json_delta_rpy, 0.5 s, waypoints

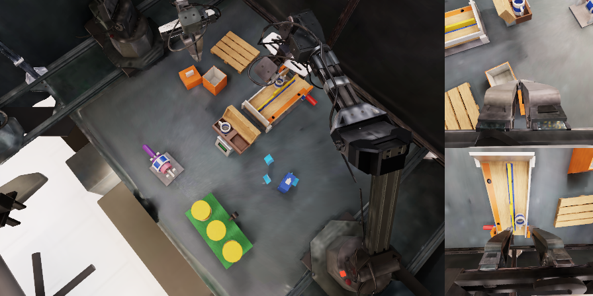R 238 26 94, 1 0 -100, 1 100 0, 33. L 75 211 140, -20 -54 -82, -94 34 1, 0. Camera -187 -190 793, 19 22 -96, 74 -67 -1

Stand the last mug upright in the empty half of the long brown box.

{"right": {"position": {"x": 2.6, "y": -1.9, "z": -30.0}, "rotation": {"roll": 0.0, "pitch": 0.1, "yaw": -0.3}, "grip": 0.57}, "left": {"position": {"x": 0.0, "y": 0.2, "z": 0.1}}}
